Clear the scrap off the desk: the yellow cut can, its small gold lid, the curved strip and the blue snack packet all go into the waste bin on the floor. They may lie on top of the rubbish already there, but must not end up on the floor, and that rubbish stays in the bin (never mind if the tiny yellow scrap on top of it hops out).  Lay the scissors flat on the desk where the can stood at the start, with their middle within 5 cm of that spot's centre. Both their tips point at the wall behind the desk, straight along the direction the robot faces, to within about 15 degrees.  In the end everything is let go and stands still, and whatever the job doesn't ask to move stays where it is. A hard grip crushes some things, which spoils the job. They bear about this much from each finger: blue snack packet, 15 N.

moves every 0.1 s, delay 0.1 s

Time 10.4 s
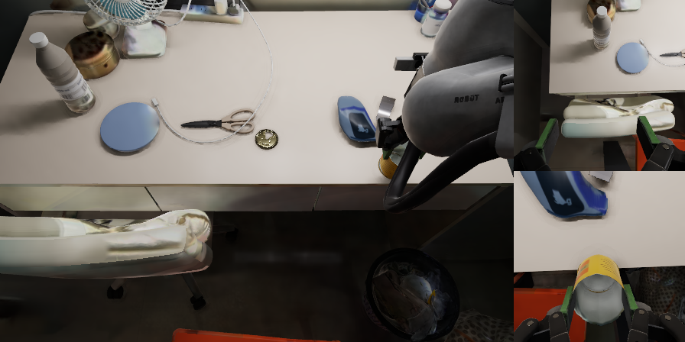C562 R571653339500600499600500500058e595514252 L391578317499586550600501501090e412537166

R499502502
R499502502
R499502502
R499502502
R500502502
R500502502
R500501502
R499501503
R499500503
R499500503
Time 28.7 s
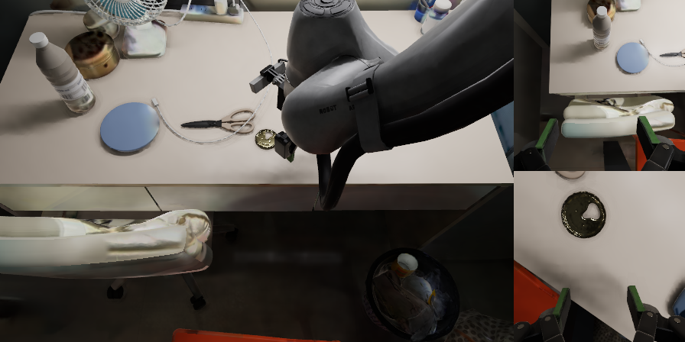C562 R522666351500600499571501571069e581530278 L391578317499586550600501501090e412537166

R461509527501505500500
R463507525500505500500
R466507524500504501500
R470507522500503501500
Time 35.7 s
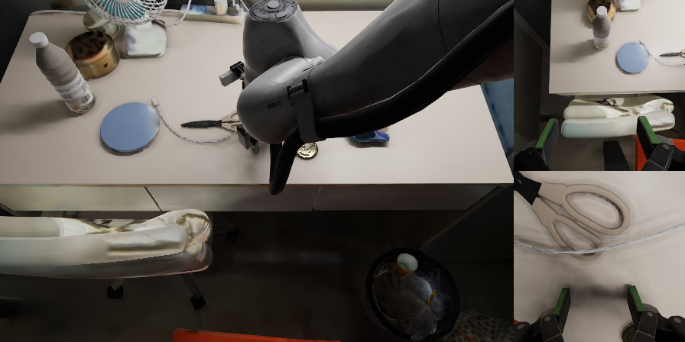C562 R506676360499600499577502564069e573543287 L391578317499586550600501501090e412537166

hold
R507488498
R515476496
R529477492
R539481488500499499500
R543489485
R532496487
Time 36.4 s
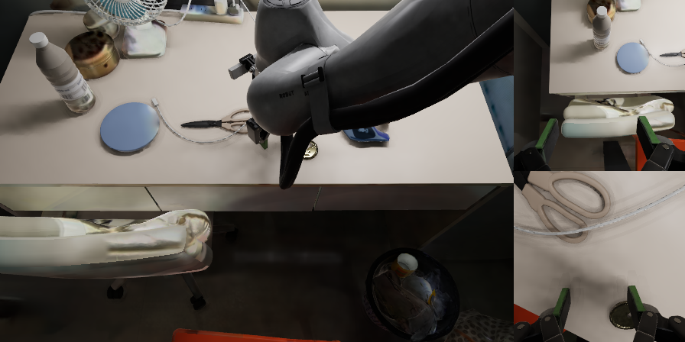C562 R515670359500600498577501564069e576538285 L391578317499586550600501501090e412537166

R524499489501499500500
R518500492
R516500493
R515499495
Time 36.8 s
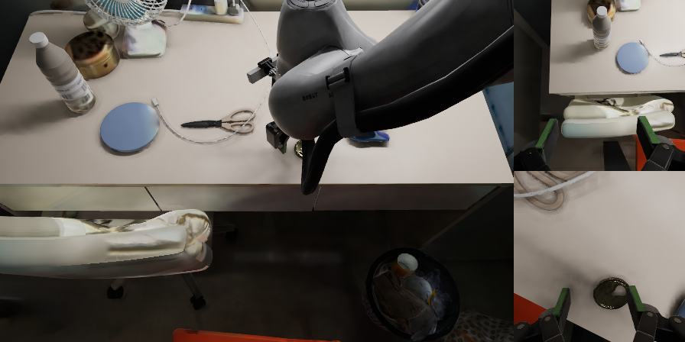C562 R522670356501600497577501564069e579534282 L391578317499586550600501501090e412537166

R513498497502498501500
R511498498
R510498498
R509498498
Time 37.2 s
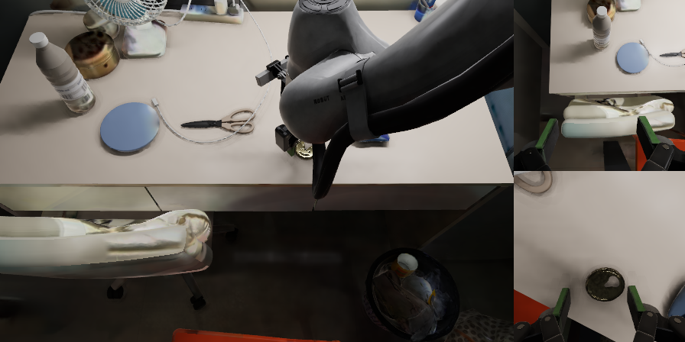C562 R526670355501600497577501564069e581533281 L391578317499586550600501501090e412537166

R509499499
R507499500
R504499501
R502498501
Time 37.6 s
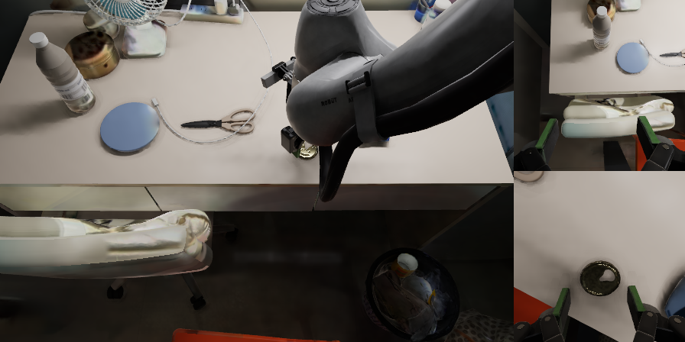C562 R529670354501600497577501564069e582532280 L391578317499586550600501501090e412537166

R500498502
R499498502
R499499502
R499499502
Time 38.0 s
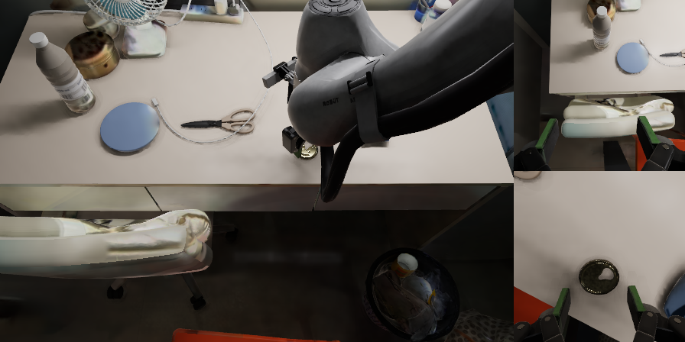C562 R529670354501600498576501564069e582532280 L391578317499586550600501501090e412537166

hold
hold
hold
hold
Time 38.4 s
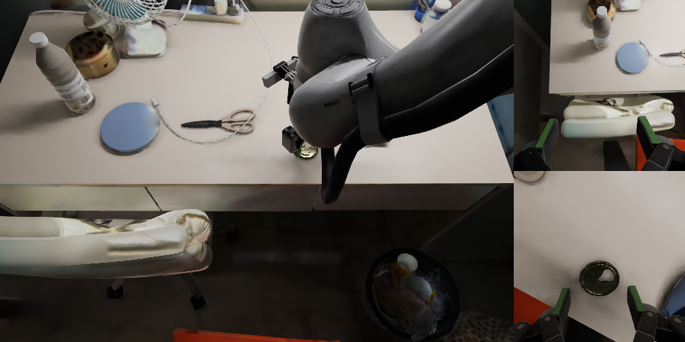C562 R529670355500600499576501565069e582531280 L391578317499586550600501501090e412537166

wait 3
R500503501
R499506502
R498509503
R498509504
R498512504
R498515504
R497518504
R497519504
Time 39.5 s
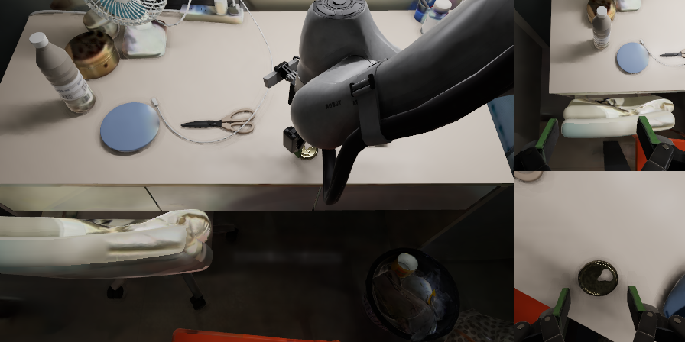C562 R529671355500600499576501565069e582532280 L391578317499586550600501501090e412537166

R497520504
R497517504
R497517505
R496516505
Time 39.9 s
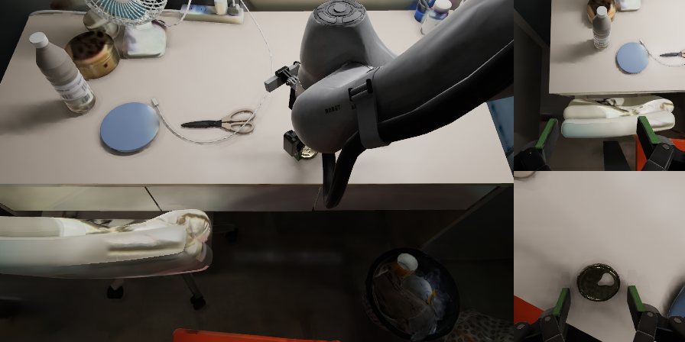C562 R529673354499600499576502564069e582533282 L391578317499586550600501501090e412537166

R496516505
R496517505
R496518505
R496518506
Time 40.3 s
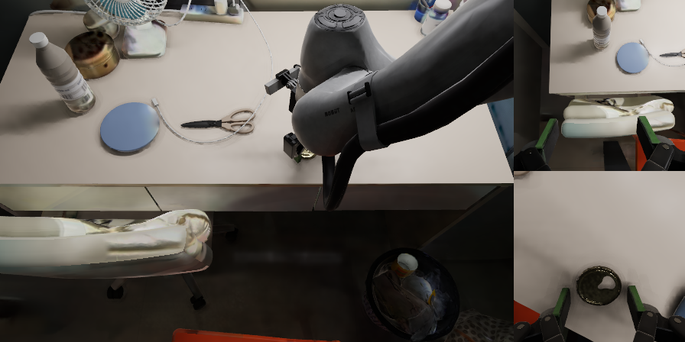C562 R529676354499600498577502564069e582534282 L391578317499586550600501501090e412537166

R496518506
R496518507
R496518507
R496520507
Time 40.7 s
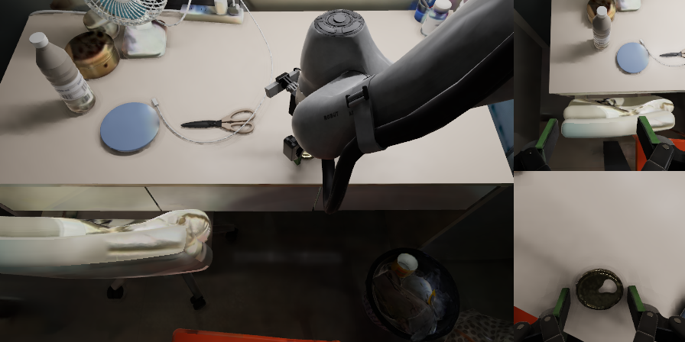C562 R529677354499600498577502564070e581534283 L391578317499586550600501501090e412537166

R500500500500500500500
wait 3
R499497500
R498495501
R498495501
R498496501
R499498500
hold
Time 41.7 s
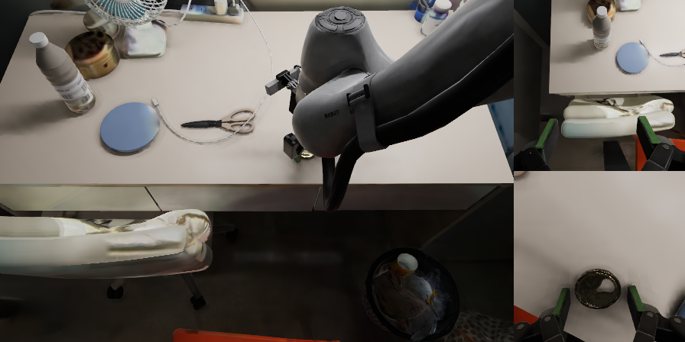C562 R529676355498600499577502564070e581534283 L391578317499586550600501501090e412537166

hold
R499499498
R499500498
hold
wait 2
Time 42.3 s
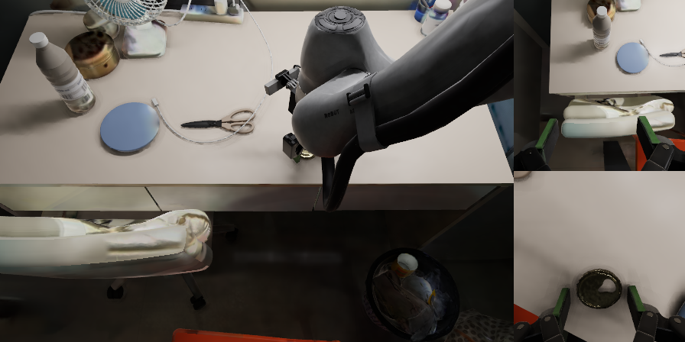C562 R529676354498600499577502564070e582534283 L391578317499586550600501501090e412537166

hold
hold
hold
hold
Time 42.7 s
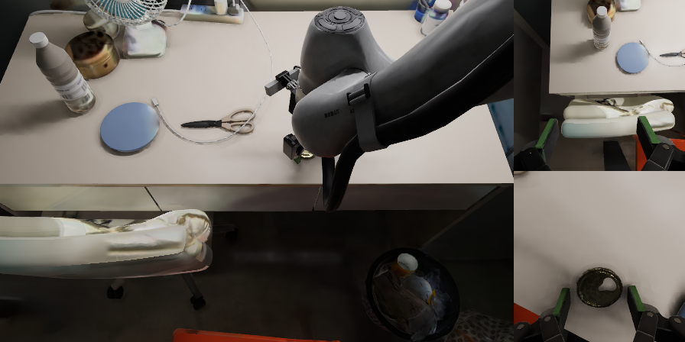C562 R529676354499600498577502564070e582534283 L391578317499586550600501501090e412537166

R499499501500500500475
R499499502500500500475
R499499502500500500476
R500499502500500500492
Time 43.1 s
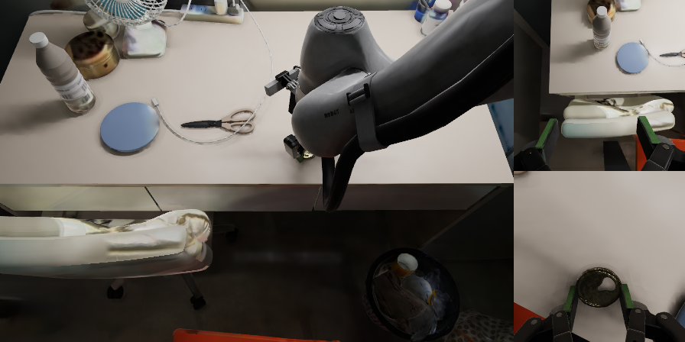C562 R529676354499600498577502564053e582534283 L391578317499586550600501501090e412537166

R500500501500500500492
R500501501500500500492
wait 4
R499478500
R499456500
R500457500
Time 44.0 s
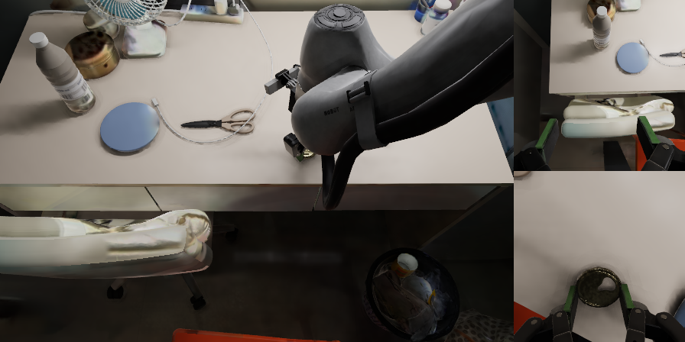C562 R529673354499600498577503564053e582533281 L391578317499586550600501501090e412537166

R502466499
R503482497
R503496495
R503503494
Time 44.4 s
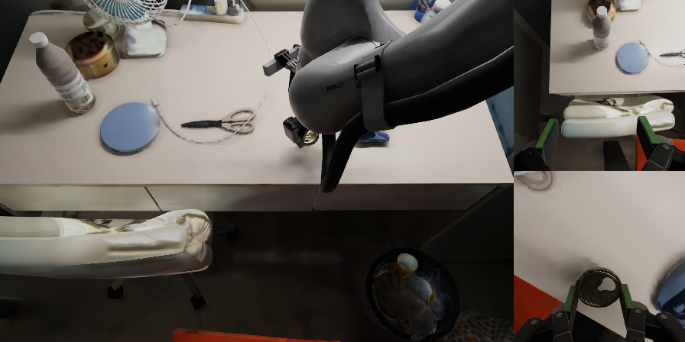C562 R528664356499600498576502564053e583529278 L391578317499586550600501501090e412537166

R502503495
R501501498
R499499501
R498498502
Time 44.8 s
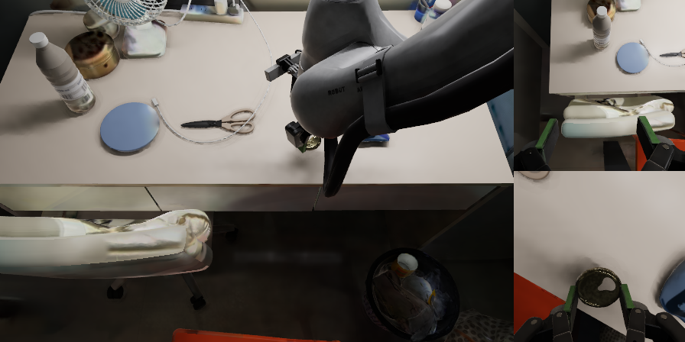C562 R529665354499600497577502564053e583529277 L391578317499586550600501501090e412537166

R498497502
R499498501
hold
hold
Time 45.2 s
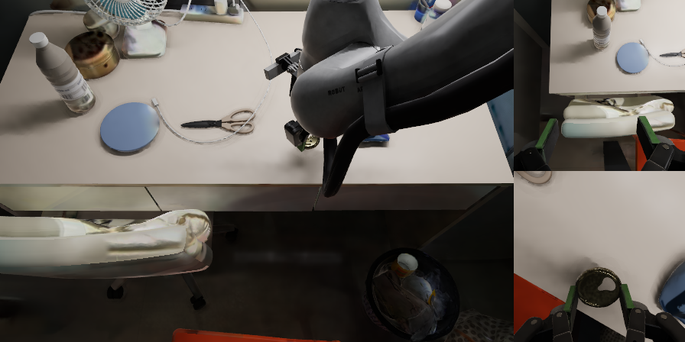C562 R529665354499600498577502564053e584529277 L391578317499586550600501501090e412537166

hold
hold
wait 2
R515499497500497500490
R529498494499493501490
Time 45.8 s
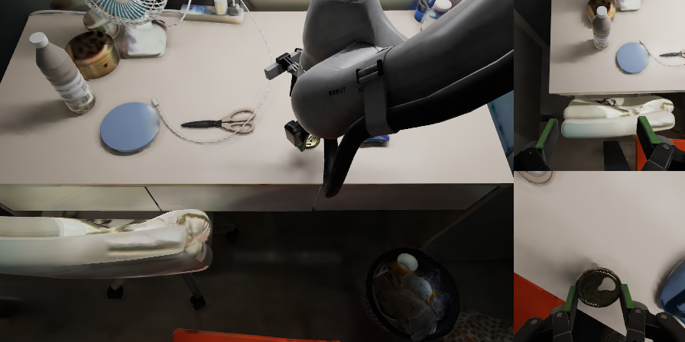C562 R529664354499600498576502565053e585528277 L391578317499586550600501501090e412537166

R538497492499491501490
R545495490499490501490
R547494488500490501490
R546494486500489501490
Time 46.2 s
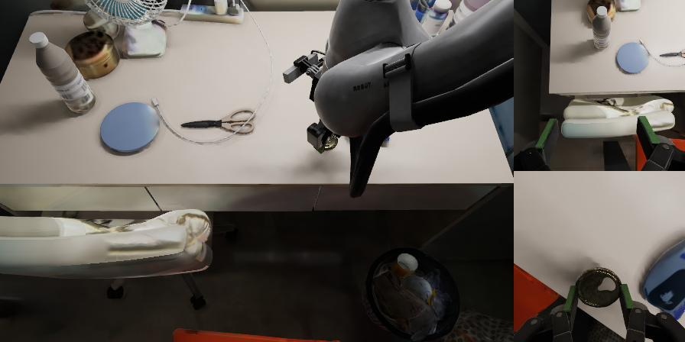C562 R542664353498600497569504572053e589526274 L391578317499586550600501501090e412537166

R535495488500491501490
R534494488500491501490
R535494488499490501490
R540494488499489501490
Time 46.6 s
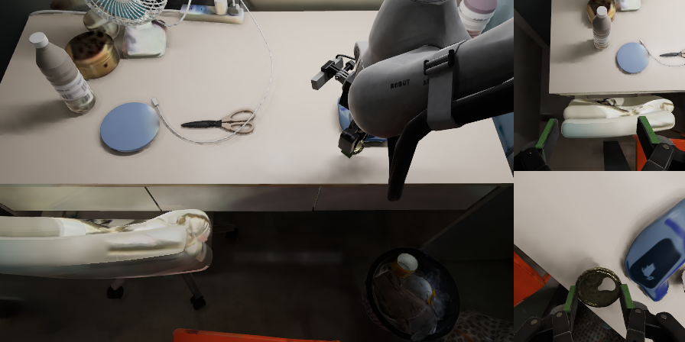C562 R554663350497600496562505578053e594522270 L391578317499586550600501501090e412537166

R533495491500491501490
R535495490500491501490
R536494490500490501490
R540494489499489501490
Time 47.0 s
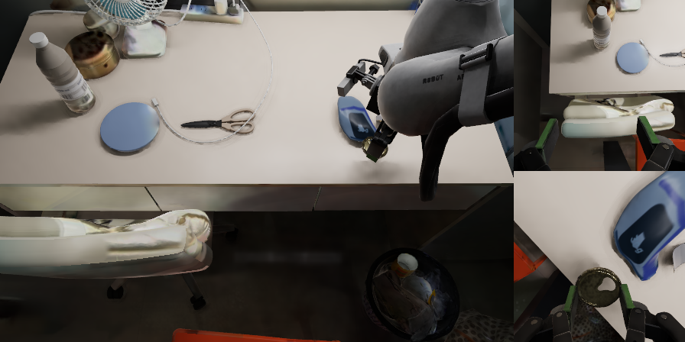C562 R566662347496600494554507584053e597520267 L391578317499586550600501501090e412537166

R533494492500491500490
R534494491499491500490
R536494490499490500490
R540493489499489501490
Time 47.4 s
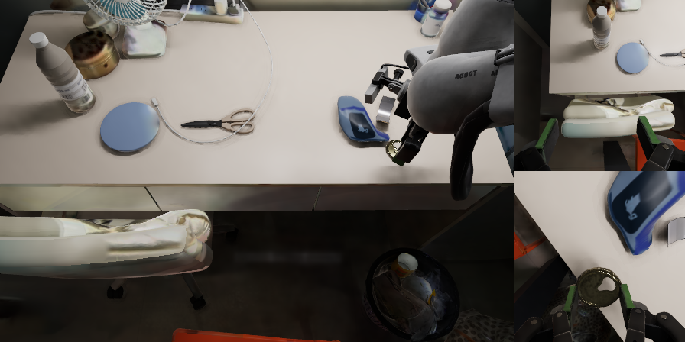C562 R577662345496600494545508589053e600518263 L391578317499586550600501501090e412537166

R534493491499492501490
R537493490498491500490
R539493490498490500490
R543493488497489500490
